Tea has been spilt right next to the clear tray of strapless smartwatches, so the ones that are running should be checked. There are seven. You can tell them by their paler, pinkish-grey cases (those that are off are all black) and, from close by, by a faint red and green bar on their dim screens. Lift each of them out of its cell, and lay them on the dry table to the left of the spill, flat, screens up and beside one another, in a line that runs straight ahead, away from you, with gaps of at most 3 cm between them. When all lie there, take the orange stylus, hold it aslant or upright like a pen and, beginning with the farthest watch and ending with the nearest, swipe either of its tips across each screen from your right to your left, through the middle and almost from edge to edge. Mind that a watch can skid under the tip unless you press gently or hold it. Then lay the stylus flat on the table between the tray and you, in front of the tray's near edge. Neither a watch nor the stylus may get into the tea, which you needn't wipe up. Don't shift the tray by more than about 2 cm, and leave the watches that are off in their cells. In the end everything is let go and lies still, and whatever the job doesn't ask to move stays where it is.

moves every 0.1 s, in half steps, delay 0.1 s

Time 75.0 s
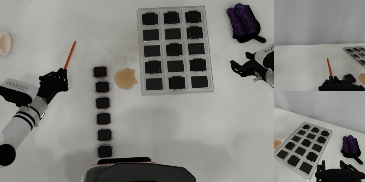C577 R578725328471579554588500547045e623633242 L448741325532559574595487470007e396659233

L501462514496542504495
L503454522498542502495
L510450525500542502495e509434578
L519454519498542502495e511458545
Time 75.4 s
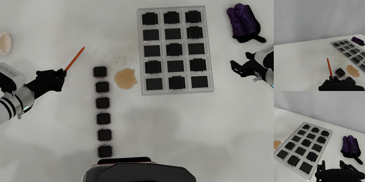C577 R578725328471579554588500547045e623633242 L449736324551564558583482447006e392641254

L516468505494542504495
L516472501492540507495
L520472501493540509495
L522476499491540511495
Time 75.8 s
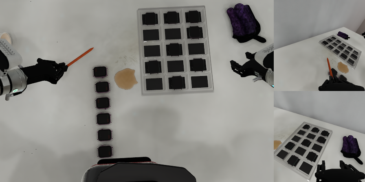C577 R578725328471579554588500547045e623633242 L451730325562569538567479428006e396635263

L524480498491540513495
L526482498491538517495
L526486496491536519495
L524490496494534522495
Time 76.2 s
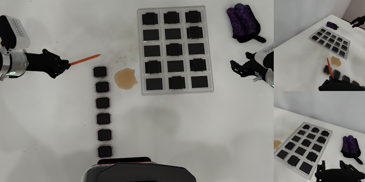C577 R578725328471579554588500547045e623633242 L454727326560578516549480415006e404632272

L524494496496532526495
L524498496498528530495
L522500497500524532495
L520500499502522532495
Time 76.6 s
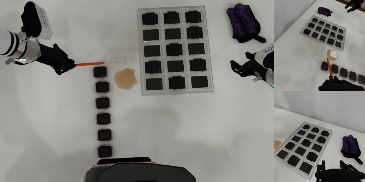C577 R578725328471579554588500547045e623633242 L458727325545589503535485408007e413627280

L516500501504520532495
L512500499503514520495
L512502499503514520495
L508504499504512526495
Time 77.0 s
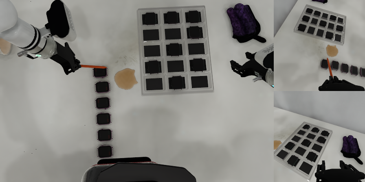C577 R578725328471579554588500547045e623633242 L461727325529596501527492404007e419622283

L516500497503514520495
L510500499503512516495
L508502497503508516495
L508500495501506508495
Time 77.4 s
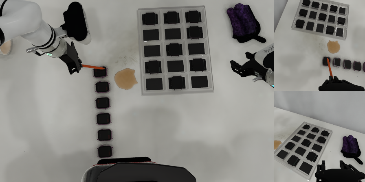C577 R578725328471579554588500547045e623633242 L462728326513599502522499402007e426619286

L504498498
hold
L500500496
L500500496
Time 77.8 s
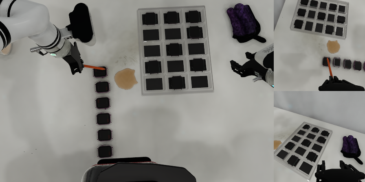C577 R578725328471579554588500547045e623633242 L462728326511599502520500402007e427619286

hold
hold
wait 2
L498508500500500500507
L498516498
